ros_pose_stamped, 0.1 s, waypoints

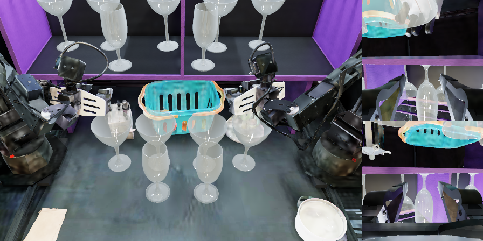R 43 -142 265, 86 43 -26, -45 89 -1, 52. L 38 224 259, 92 -29 -25, 30 95 2, 52. Camera -635 2 745, 75 0 -66, 1 -100 1
right_pose: {position: {x: 0.0430, y: -0.1422, z: 0.2653}, orientation: {x: -0.189, y: 0.772, z: 0.136, w: 0.592}}
right_gripper: {position: 0.0518}
left_pose: {position: {x: 0.0382, y: 0.2243, z: 0.2586}, orientation: {x: 0.127, y: 0.781, z: -0.084, w: 0.606}}
left_gripper: {position: 0.0515}

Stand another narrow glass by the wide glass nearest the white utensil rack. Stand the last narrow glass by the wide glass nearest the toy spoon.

right_pose: {position: {x: 0.0974, y: -0.1105, z: 0.2799}, orientation: {x: -0.219, y: 0.762, z: 0.157, w: 0.589}}
right_gripper: {position: 0.0520}
left_pose: {position: {x: 0.0896, y: 0.2124, z: 0.2759}, orientation: {x: 0.132, y: 0.757, z: -0.101, w: 0.632}}
left_gripper: {position: 0.0517}
